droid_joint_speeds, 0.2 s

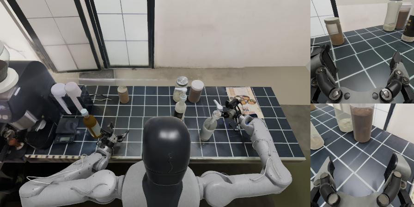R joints -129 6 124 -81 -7 -44 -3, 524 -419 134, 74 63 -24, 64 -77 0, 104. L joints -2 10 39 -137 25 17 38, 373 239 125, 89 -44 8, -44 -90 0, 107. Camera -135 33 1117, 57 -1 -82, 0 -100 1

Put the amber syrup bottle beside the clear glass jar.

[0.00, 0.00, 0.00, 0.00, 0.00, 0.00, 0.00, 0.13, 0.16, 0.63, -0.03, -0.05, 0.28, -0.39, 0.03, 0.11]
